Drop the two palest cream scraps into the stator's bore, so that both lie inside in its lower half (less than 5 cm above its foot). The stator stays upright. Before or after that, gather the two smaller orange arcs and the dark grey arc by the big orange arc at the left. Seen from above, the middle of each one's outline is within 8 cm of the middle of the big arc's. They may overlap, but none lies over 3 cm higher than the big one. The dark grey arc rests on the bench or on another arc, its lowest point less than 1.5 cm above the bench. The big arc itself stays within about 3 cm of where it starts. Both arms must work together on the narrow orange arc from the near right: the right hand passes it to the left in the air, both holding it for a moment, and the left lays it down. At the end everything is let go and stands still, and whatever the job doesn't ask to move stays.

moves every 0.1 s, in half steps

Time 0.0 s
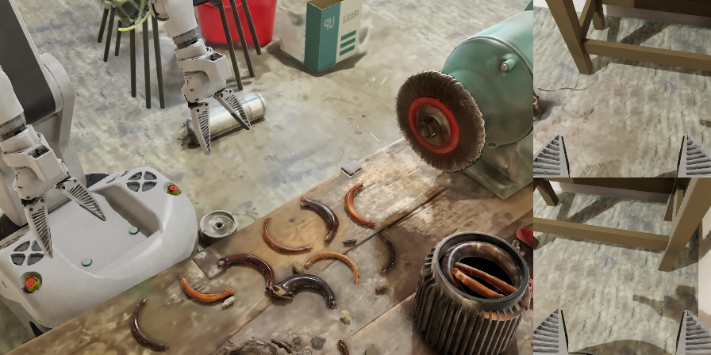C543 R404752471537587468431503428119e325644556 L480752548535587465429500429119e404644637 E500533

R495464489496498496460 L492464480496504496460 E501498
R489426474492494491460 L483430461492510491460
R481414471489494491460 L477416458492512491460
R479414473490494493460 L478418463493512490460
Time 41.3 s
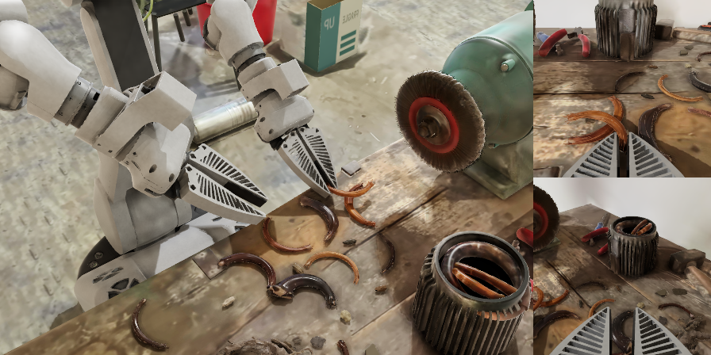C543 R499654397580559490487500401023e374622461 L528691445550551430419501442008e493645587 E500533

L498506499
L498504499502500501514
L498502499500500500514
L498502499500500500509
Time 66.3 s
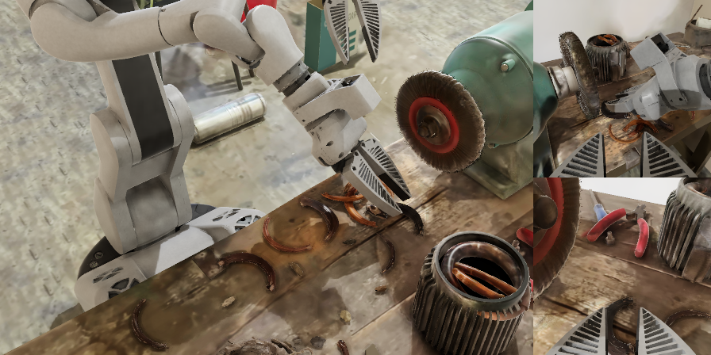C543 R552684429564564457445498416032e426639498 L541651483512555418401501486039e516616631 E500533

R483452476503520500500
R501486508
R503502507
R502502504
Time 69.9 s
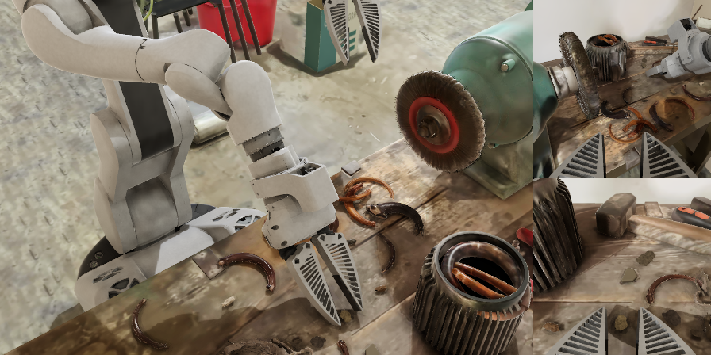C543 R528692384543567439418499442032e429635486 L541651483512555418401501486039e516616631 E500533

R502506501
R500506500
R499508502
R499510502
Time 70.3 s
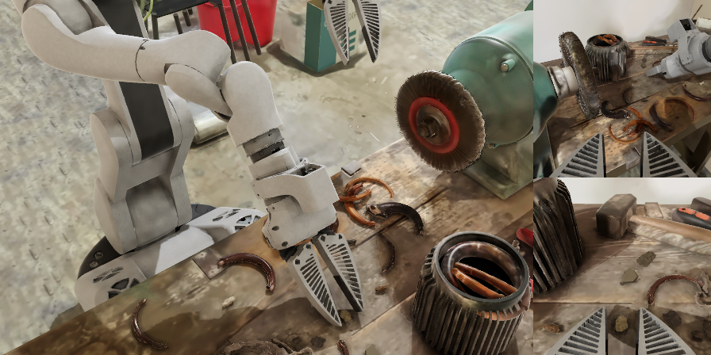C543 R528692384543566439418500442032e429635486 L541651483512555418401501486039e516616631 E500533

R499510502
R498510503500498500468
R498510503500498500468
R498510503502500501486
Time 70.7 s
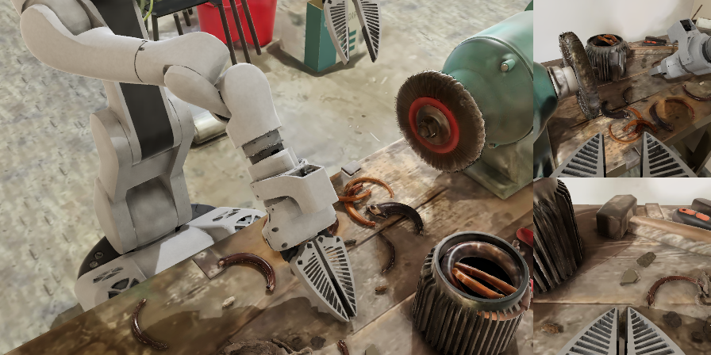C543 R528692384544566439419500442007e428635486 L541651483512555418401501486039e516616631 E500533

R498508503502500501493
R498508503502500501493
R498508503502500501493
R499498504
R498488503
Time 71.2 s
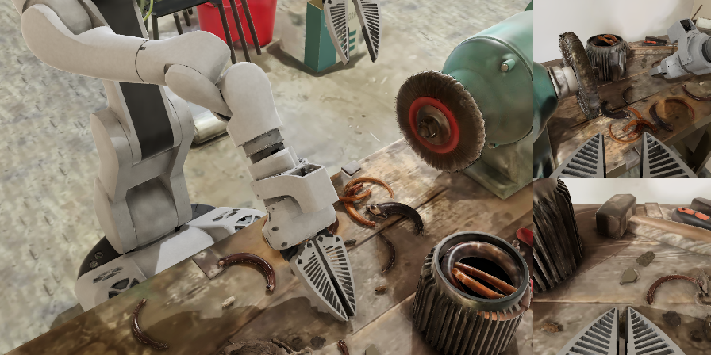C543 R528692384543566439418499442007e429635485 L541651483512555418401501486039e516616631 E500533

R516456502498494499493
R536424501496488495493
R544410500495486494493
R543410499495486494493
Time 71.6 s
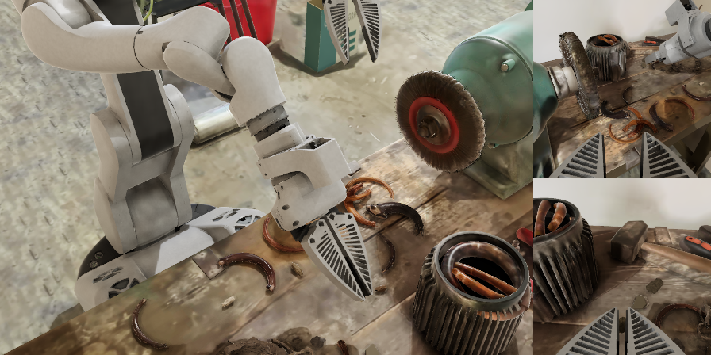C543 R533678384548564440423499437007e430633482 L541651483512555418401501486039e516616631 E500533

R544410500495486494493
R544410500495486494493
R544410500495484494493
R544410500495484494493
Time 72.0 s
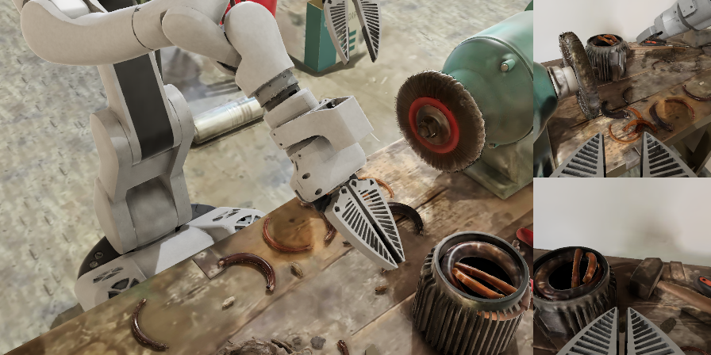C543 R542661383556560443429499430007e433630477 L541651483512555418401501486039e516616631 E500533

R527444500498492496493
R512478504
R504496505e495498489
R503498502e493498490
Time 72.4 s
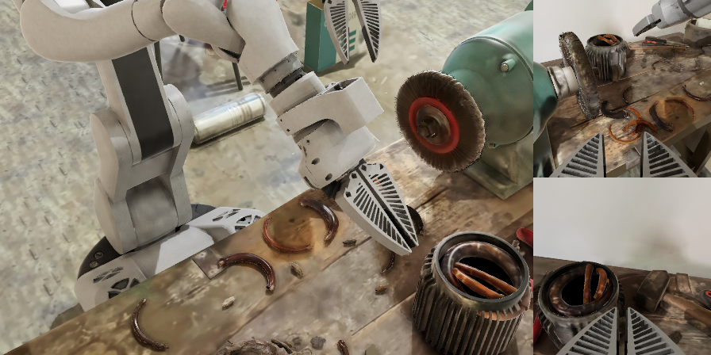C543 R544656384558559444431500428007e434628474 L541651483512555418401501486039e516616631 E500533

R501498496
hold
hold
hold
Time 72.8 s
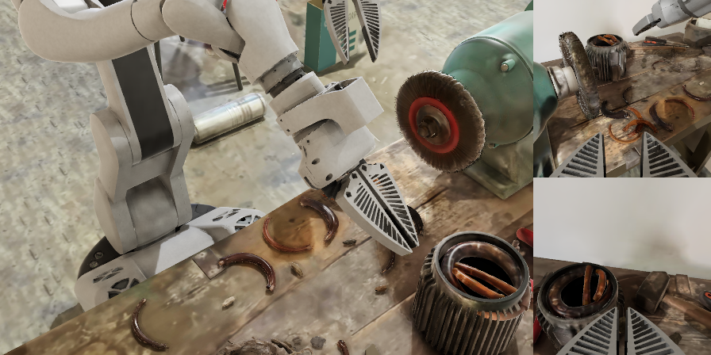C543 R544656384558559444431500428007e433628473 L541651483512555418401501486039e516616631 E500533

hold
hold
hold
hold
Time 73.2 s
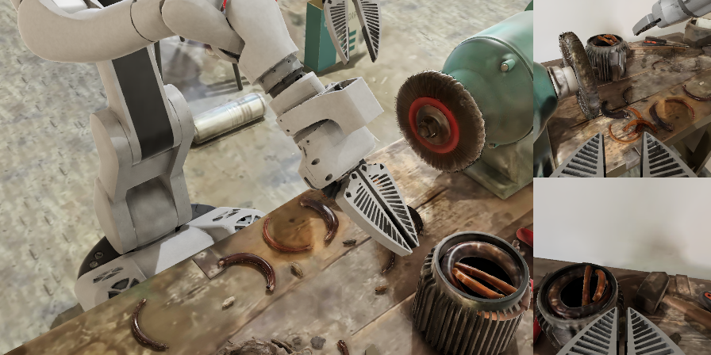C543 R544656383559559444431500428007e433627473 L541651483512555418401501486039e516616631 E500533

hold
R513500502498496499493
R525500503497492498493
R528500498497490498493
R520500492497494498493
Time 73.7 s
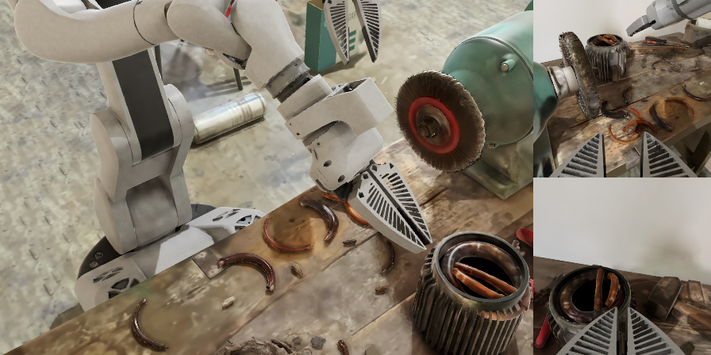C543 R549657385563557447435500424007e432627471 L541651483512555418401501486039e516616631 E500533

R520498492497494498493
R525500496497492498493
R526498494495492496493
R521498495495494496493
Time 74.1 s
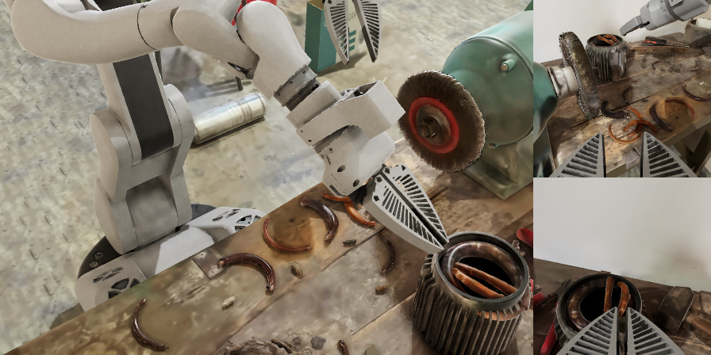C543 R554657385567554449439500421007e432626469 L541651483512555418401501486039e516616631 E500533

R522500496497494498493
R527500497497492498493
R528498495495492496493
R522498494497494498493
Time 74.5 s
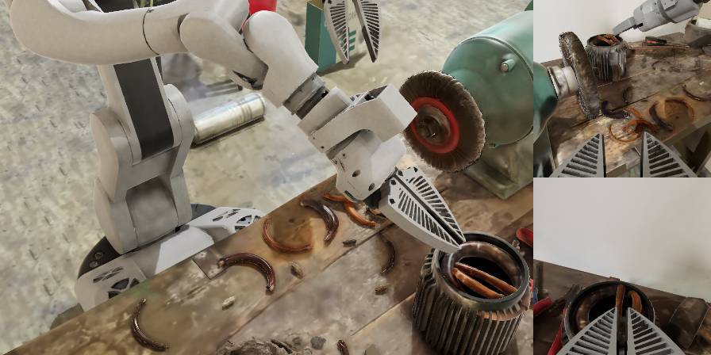C543 R560657385571552452444500417007e432624468 L541651483512555418401501486039e516616631 E500533

R522500496498492496493
R527498497498492496493
R526500494497492498493
R524496498497492498493
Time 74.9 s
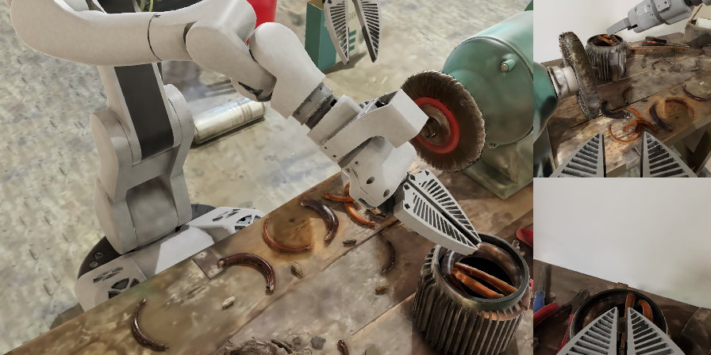C543 R565657385575550456449501414007e433623466 L541651483512555418401501486039e516616631 E500533

R526496499495492496493
R527498497495492496493
R524500498498494496493
R520498497500494497493
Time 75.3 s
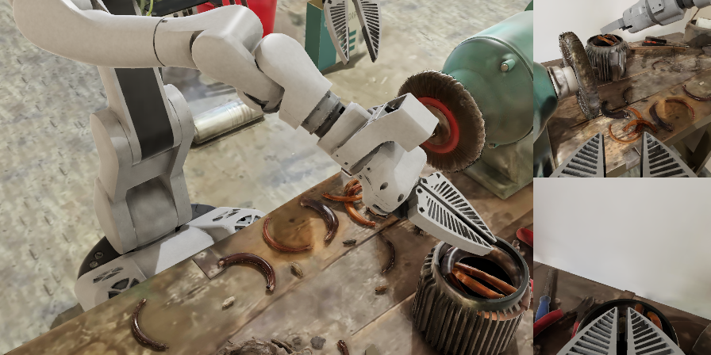C543 R570657385578547459453501412007e435621465 L541651483512555418401501486039e516616631 E500533

R517498500
R510496500
R506498502
R503500502498498499516
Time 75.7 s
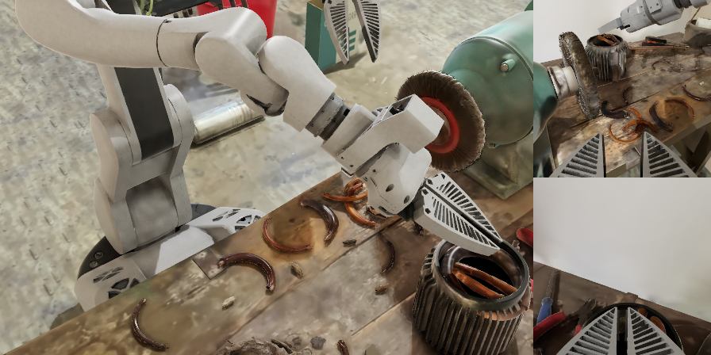C543 R571657384578547459454501411007e436620464 L541651483512555418401501486039e516616631 E500533

R503500502498498499516
R500502500497500500514
R499504502
R500504503
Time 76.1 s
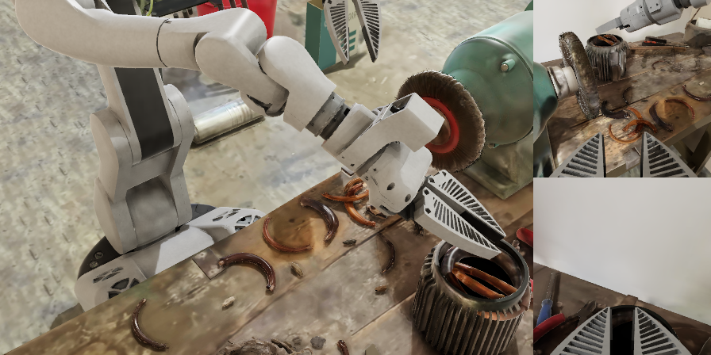C543 R571656384579546459454500411022e436620465 L541651483512555418401501486039e516616631 E500533

hold
hold
R502494501
R502486501
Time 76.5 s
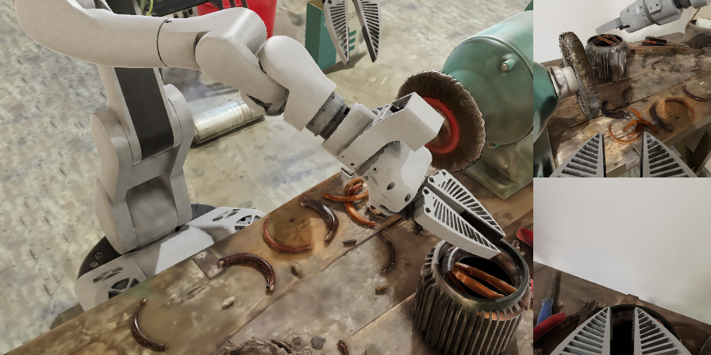C543 R571656385579546459454499411022e434620463 L541651483512555418401501486039e516616631 E500533

R470458501502484504509
R441430500504470505509
R421416483501466506505
R420418481500466507500
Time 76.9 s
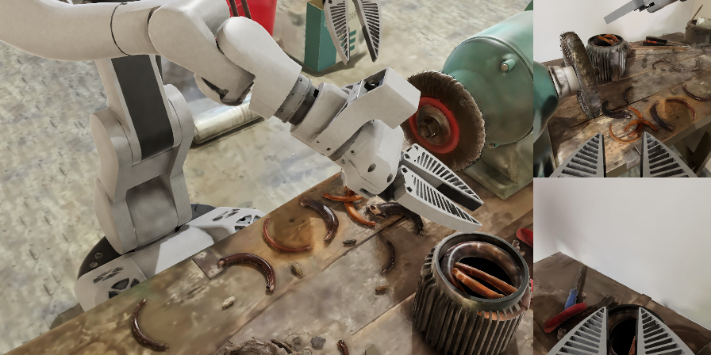C543 R562645388584550479475501403029e426615453 L541651483512555418401501486039e516616631 E500533

R448448482498482506500
R481474482
R500494500
R500496503
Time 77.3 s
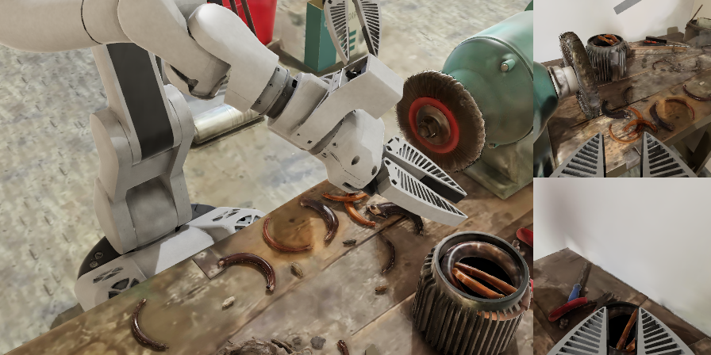C543 R557640385584552482479499402029e422611448 L541651483512555418401501486039e516616631 E500533

hold
hold
hold
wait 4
R498504499e498500499
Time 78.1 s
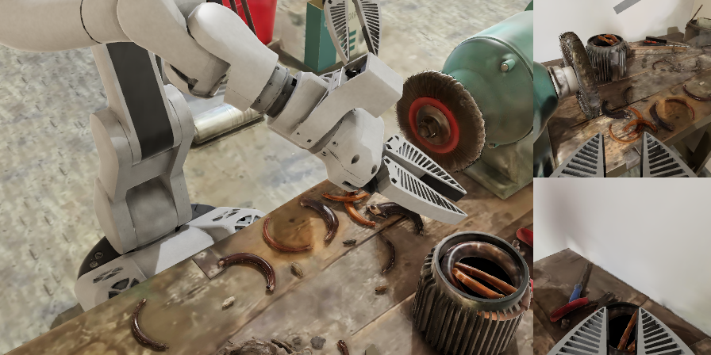C543 R557640385584552482479499402029e422611448 L541651483512555418401501486039e516616631 E500533

R492518497501496498500e491500496
R484536496501490498500e479502495
R465554487503488500500e469504492
R447568481501486498500e457504491
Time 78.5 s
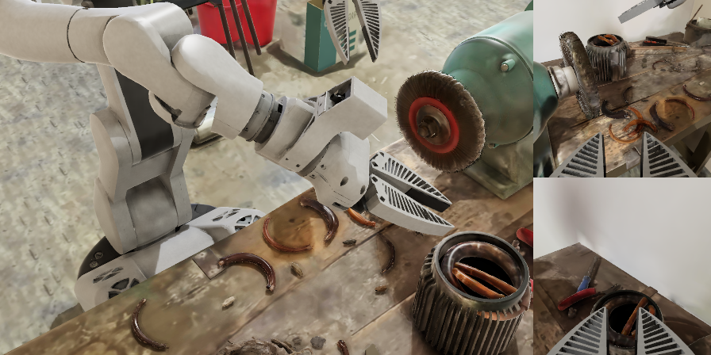C543 R553648386586551490488502401029e417611447 L541651483512555418401501486039e516616631 E500533

R425578478501484498500e447506491
R402586479500482500500e441504492
R378592481498480503500e436502493
R356592485496478505500e433500494
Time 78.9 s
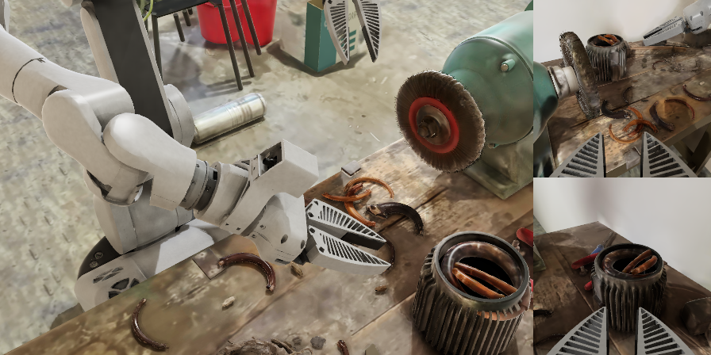C543 R534664384586551504504501400029e406612445 L541651483512555418401501486039e516616631 E500533

R339586490497478508500e434498496
R329580495496478509500e436496500
R328572502496480509500e439496503
R336560505495482511500e443496503
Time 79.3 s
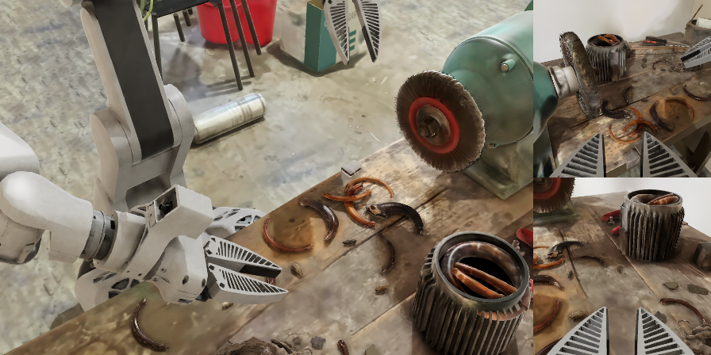C543 R501679385581556516520500402029e394611445 L541651483512555418401501486039e516616631 E500533

R354550511496484512500e453494503
R384542510497488510500e466496503
R427526506498492506500e480498503
R469512502e492500501
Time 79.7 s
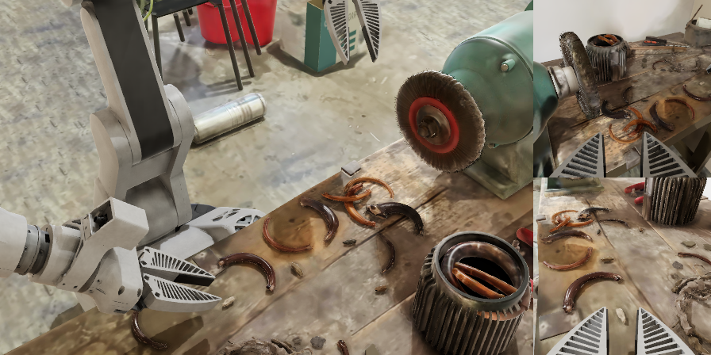C543 R482685387576561522528500404029e388610446 L541651483512555418401501486039e516616631 E500533

R493504500
hold
hold
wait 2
R510508503
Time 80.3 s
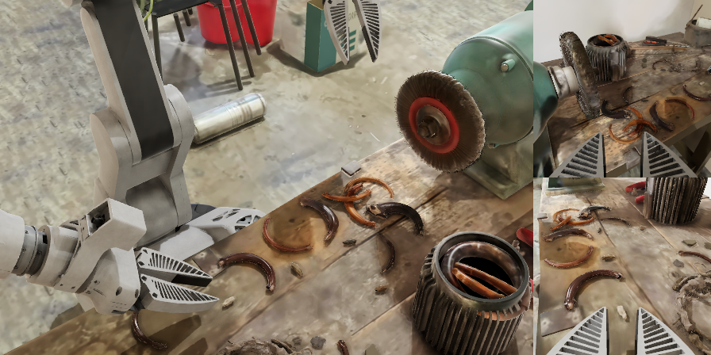C543 R482686387576561522528500404029e388610446 L541651483512555418401501486039e516616631 E500533

R520512507
R526514509498502499500
R521518508e498504503
R512526511
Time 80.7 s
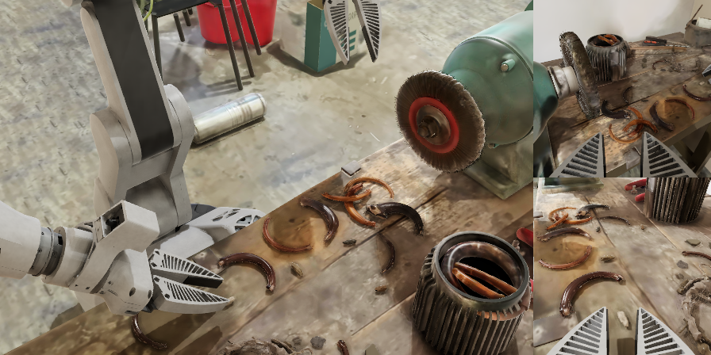C543 R485689389576561521527499404029e389611446 L541651483512555418401501486039e516616631 E500533

R515516503
R518512503
R510510503
R506510502
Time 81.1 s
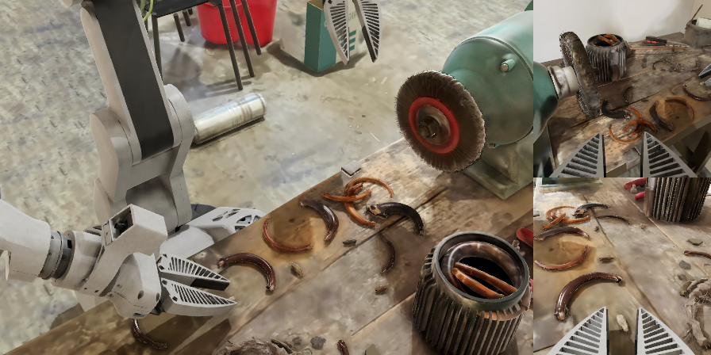C543 R488690389577561521527499404029e391612446 L541651483512555418401501486039e516616631 E500533

R504512501
R503512502
R500510503e496500499
R499510504e494498498
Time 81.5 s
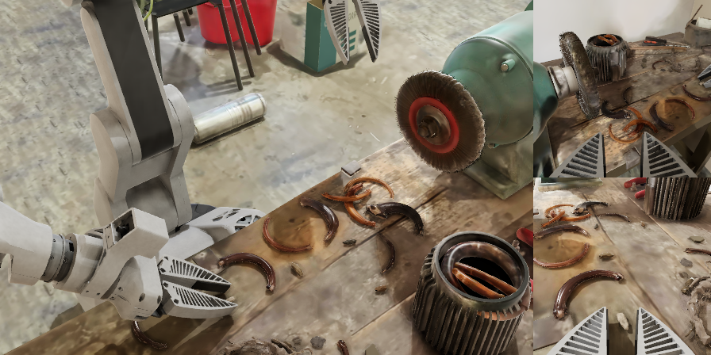C543 R488692390577561521527499404029e392612447 L541651483512555418401501486039e516616631 E500533

R501506498
R501508498
R500508500
R500510500e496502502
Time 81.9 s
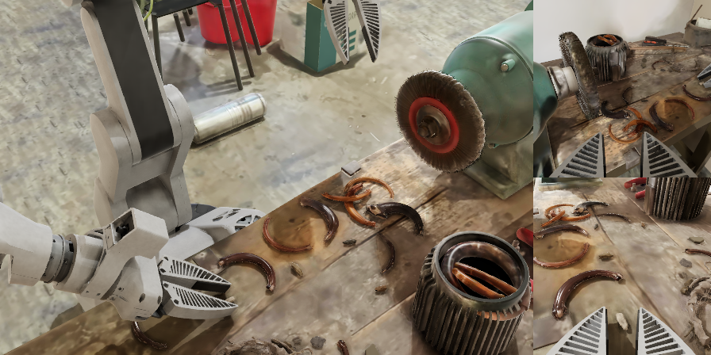C543 R488692389577560521527499404031e392612446 L541651483512555418401501486039e516616631 E500533

R500512500
R500510500499502502469
R500510500500502503469
R496510502500500503488
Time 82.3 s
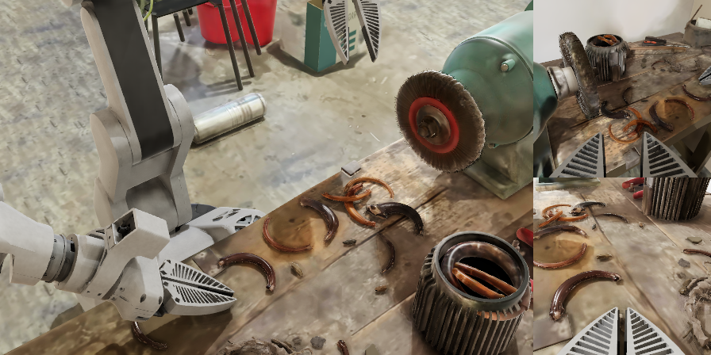C543 R488692389577560520526499403006e392612446 L541651483512555418401501486039e516616631 E500533

R496510502500500503494
R496510502500500503494
R496510502500500503494
R496498502
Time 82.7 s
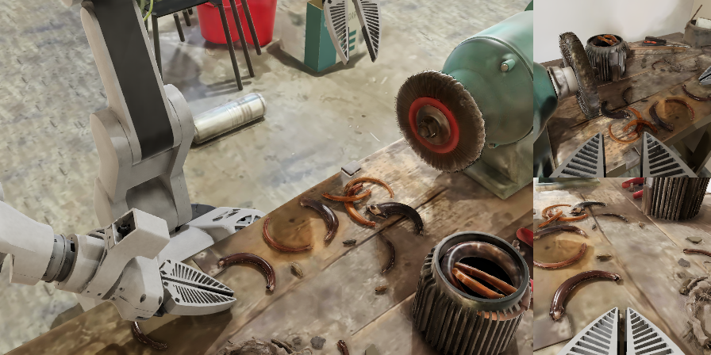C543 R488692389577560520526499403006e391611446 L541651483512555418401501486039e516616631 E500533

R496488502
R497480500
R498478496
R498488496
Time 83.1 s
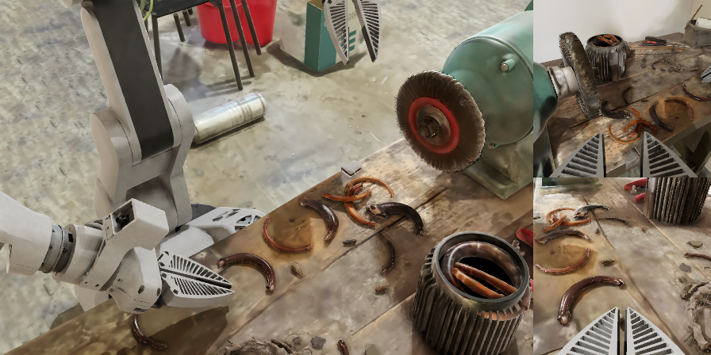C543 R488689390576561520526500403006e387609445 L541651483512555418401501486039e516616631 E500533

R501496496
R502500497
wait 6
R530470497500510497494
R555440495502520494494
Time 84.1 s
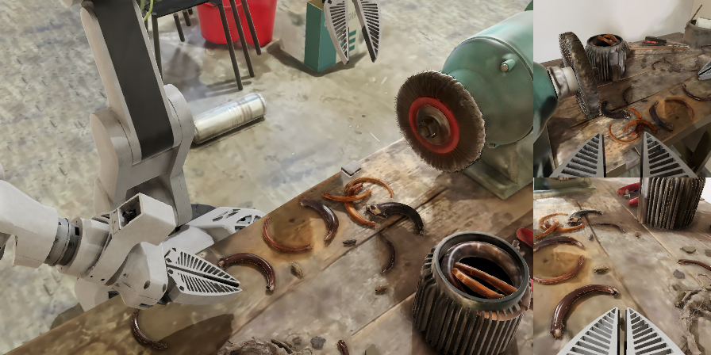C543 R492685389578560516521499402006e384607445 L541651483512555418401501486039e516616631 E500533

R561434497502524494495
R560446496502526494495
R563450498502524494495
R562456500502524494495
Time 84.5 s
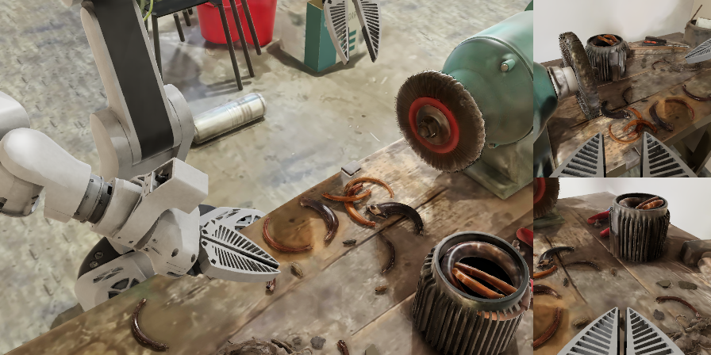C543 R505673387583556501502499400006e377603445 L541651483512555418401501486039e516616631 E500533

R563456501502524494495
R564456504502524494495
R564456504501524496495
R565456505501524496495
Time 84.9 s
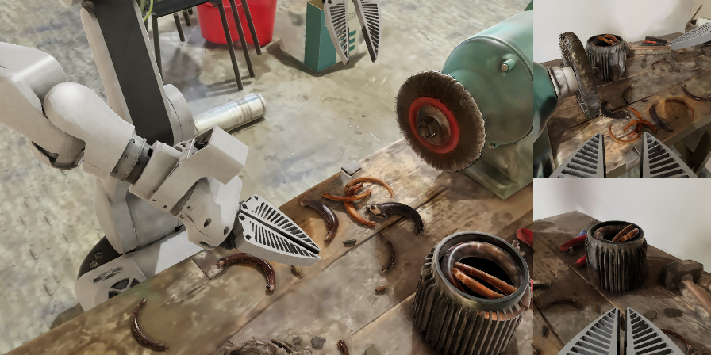C543 R518663386583553485483499401006e378602445 L541651483512555418401501486039e516616631 E500533

R569454507502522494495
R573452505500522493495
R546472508501512496495
R519490511
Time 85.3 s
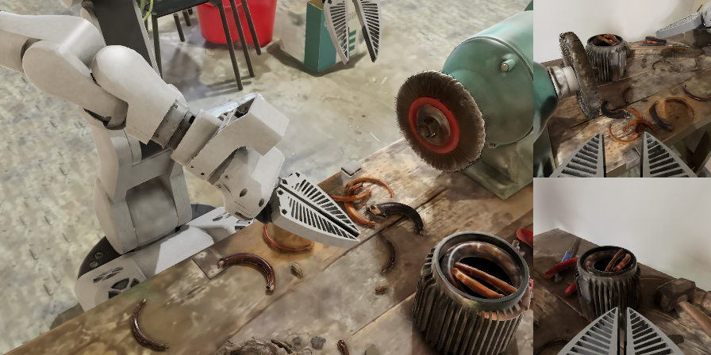C543 R528656387583550475471499404006e382603444 L541651483512555418401501486039e516616631 E500533

R503498502
hold
hold
hold
hold
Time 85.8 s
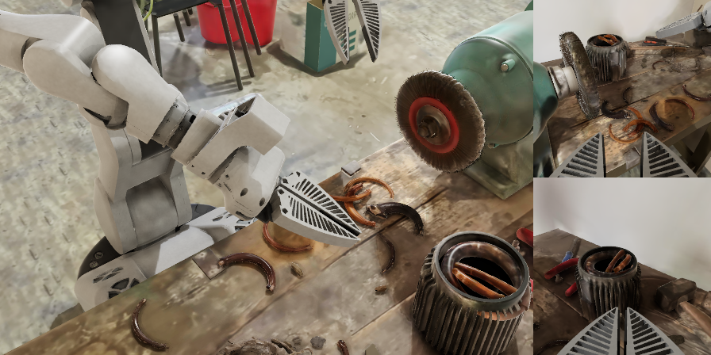C543 R528656387583550475471500404005e383604443 L541651483512555418401501486039e516616631 E500533

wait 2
R513502499
R526502499500504500495
R530502497
R530502499500504500495
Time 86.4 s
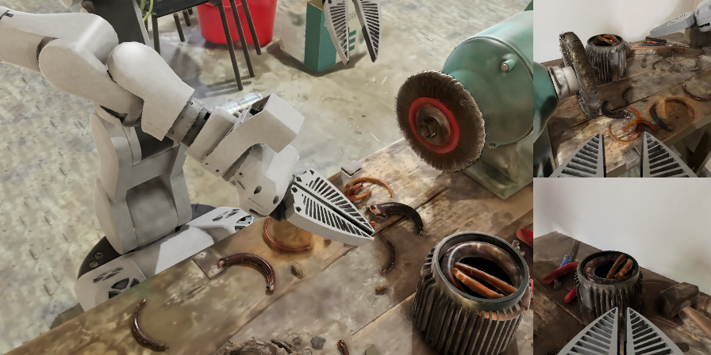C543 R533656387583550473469500405005e386605443 L541651483512555418401501486039e516616631 E500533

R518502498
R520504500501502498495
R524506498
R530504497498504499495
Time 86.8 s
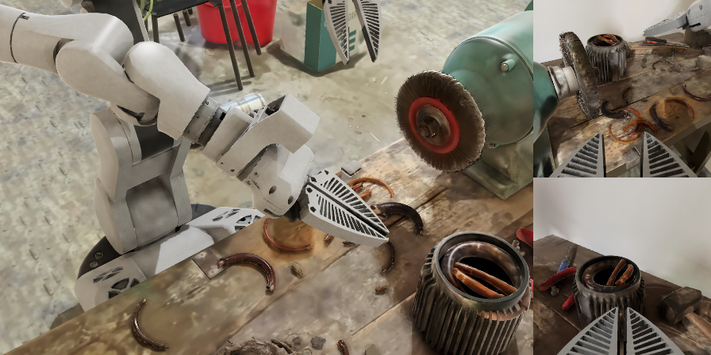C543 R537655386582549472468500405005e390606443 L541651483512555418401501486039e516616631 E500533

R531504498
R519506501
R518506498500502500495
R524508495500504500495
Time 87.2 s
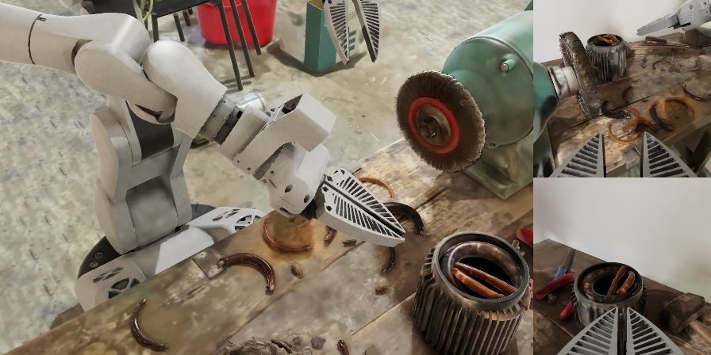C543 R542655386582548470466500406005e395607443 L541651483512555418401501486039e516616631 E500533

R528508498500504500495
R528508498
R519508501
R518506498499504502495
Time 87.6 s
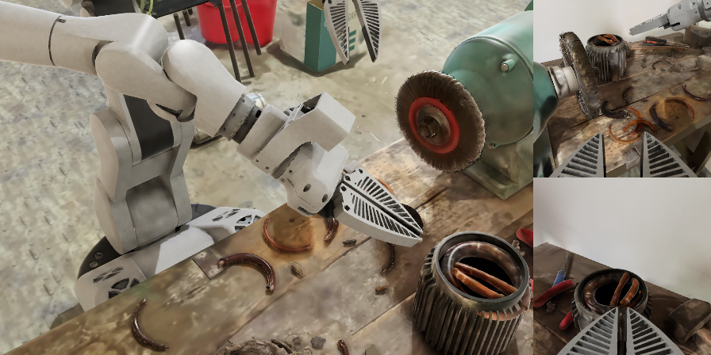C543 R547655386582548469464501407005e400608443 L541651483512555418401501486039e516616631 E500533

R522508496
R530508499500504500495
R528508498
R520506500
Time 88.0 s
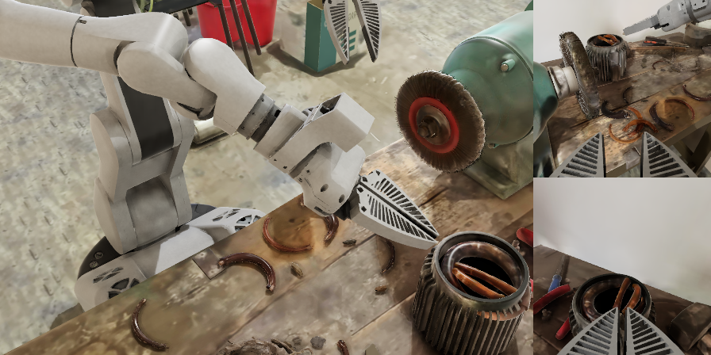C543 R552656386581548467461501408005e406609444 L541651483512555418401501486039e516616631 E500533

R521504498497502500495
R525506496497504500495
R530506499
R530504497498504499495
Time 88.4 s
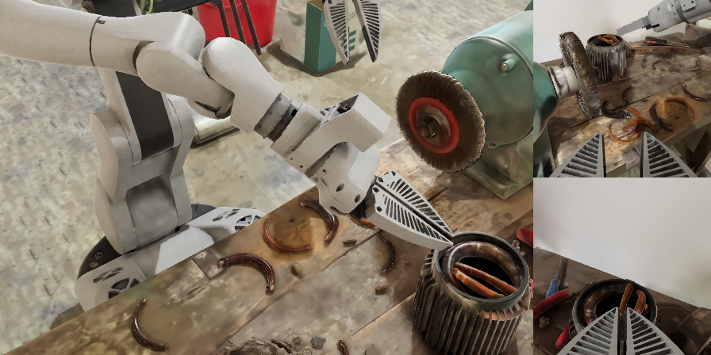C543 R557656386580548465459501409005e411610445 L541651483512555418401501486039e516616631 E500533

R520502497
R520504500
R525504496498502499495
R531504498498504499495
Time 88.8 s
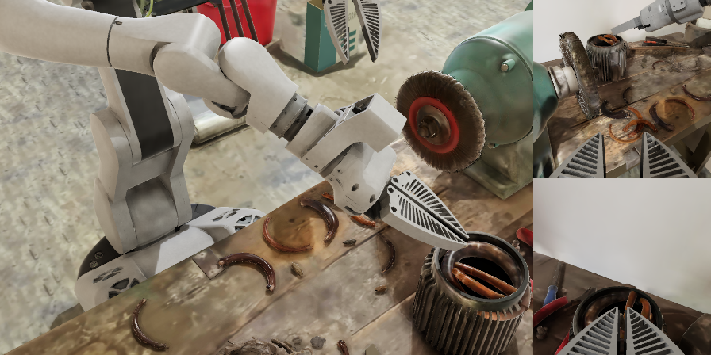C543 R562656385580547463457501410005e415610446 L541651483512555418401501486039e516616631 E500533

R531504498
R521502498
R520500497497502500495
R525504496497504500495
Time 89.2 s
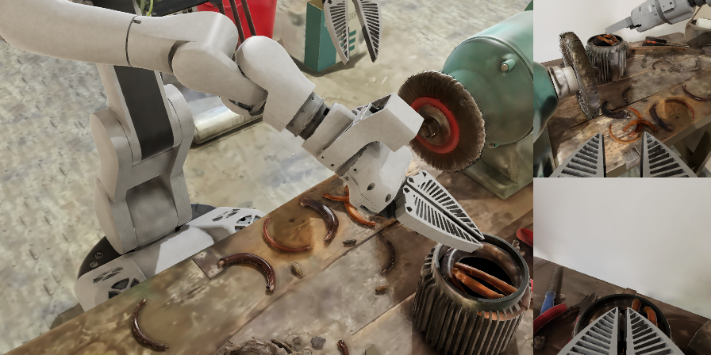C543 R566656385579547461456501410005e421610447 L541651483512555418401501486039e516616631 E500533

R531504498
R521502498
R516500499498502499495
R514502498
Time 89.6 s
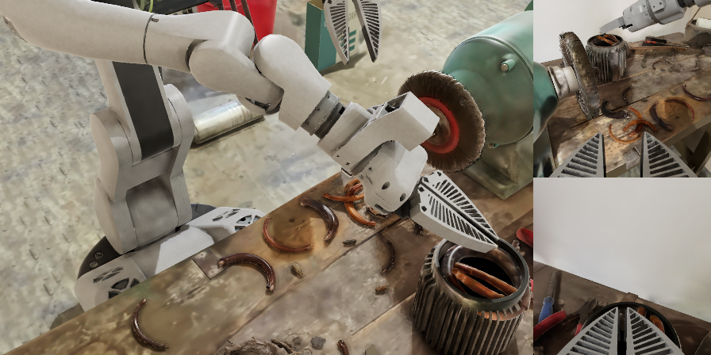C543 R570656385579546460454501411005e425610449 L541651483512555418401501486039e516616631 E500533

R508504499
R502504497
R500504497497500500516
R500504497499500502516
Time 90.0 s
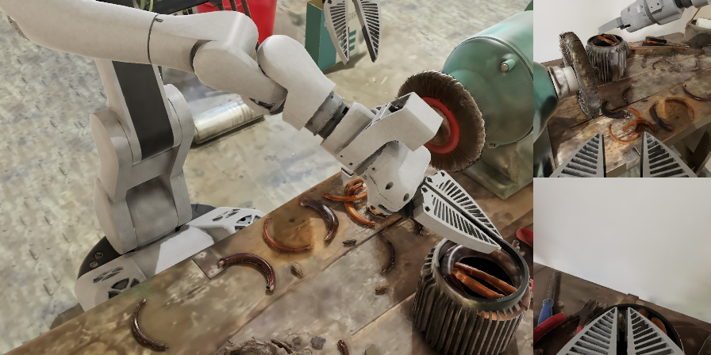C543 R571656385579546459454501411012e426610449 L541651483512555418401501486039e516616631 E500533

R501504498500500500514
R501504498
R500504500
R500504500
